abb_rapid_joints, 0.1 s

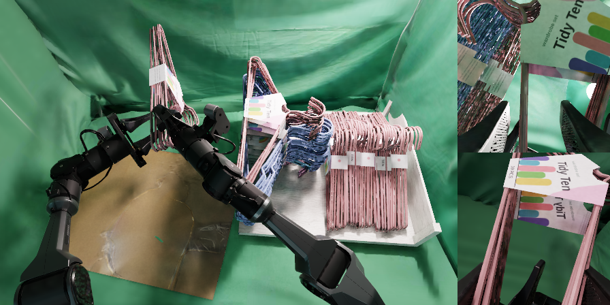R joints 53 130 -142 -37 26 110, 430 198 391, 76 64 -10, 6 -22 -97, 68. L joints 16 94 -77 -90 65 -12, 442 246 353, 69 -72 -6, 36 27 89, 41. Camera 2 3 910, 54 8 -84, 3 -100 -8
T_ROB_R: MoveAbsJ [53.0,130.3,-141.8,-36.7,25.8,110.2], vmax, fine, tool0;
T_ROB_R: g_MoveTo 67.6;
T_ROB_L: MoveAbsJ [16.4,94.3,-77.1,-90.2,65.5,-12.1], vmax, fine, tool0;
T_ROB_L: g_MoveTo 40.7;

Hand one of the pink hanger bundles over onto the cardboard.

T_ROB_R: g_MoveTo 26.9;
T_ROB_L: MoveAbsJ [10.8,97.6,-81.0,-90.2,60.8,-13.8], vmax, fine, tool0;
T_ROB_L: g_MoveTo 39.5;
